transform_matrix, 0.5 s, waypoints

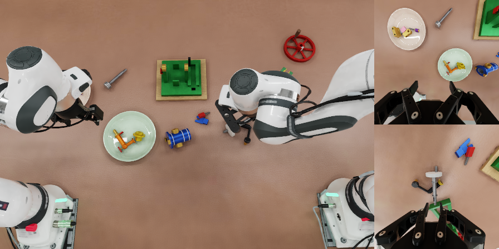R 297 -212 84, 12 -25 -96, 89 46 -1, 36. L 238 352 195, -6 0 -100, 2 -100 0, 88. Camera -66 13 1039, 33 1 -94, -2 -100 -2
right matrix: -0.449 0.885 0.121 0.297 0.849 0.465 -0.252 -0.212 -0.279 -0.011 -0.960 0.084; gripper: 0.036
left matrix: 0.998 0.017 -0.062 0.238 0.017 -1.000 -0.001 0.352 -0.062 0.000 -0.998 0.195; gripper: 0.088

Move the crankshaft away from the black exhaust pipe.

right matrix: -0.455 0.885 0.096 0.303 0.846 0.463 -0.265 -0.221 -0.279 -0.039 -0.959 0.036
left matrix: 0.998 0.018 -0.059 0.238 0.018 -1.000 -0.001 0.352 -0.059 0.000 -0.998 0.195
